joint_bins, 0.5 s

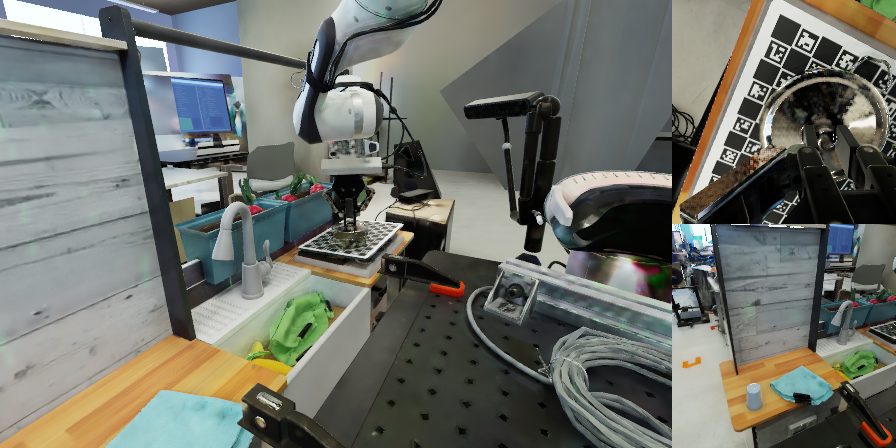R joints -20 74 -28 -62 30 132 14, 596 -467 110, -2 -8 -100, 88 47 -5, 17. Camera 220 266 373, 47 -83 -31, -87 -50 0

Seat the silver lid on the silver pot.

126 134 129 134 128 129 129 0
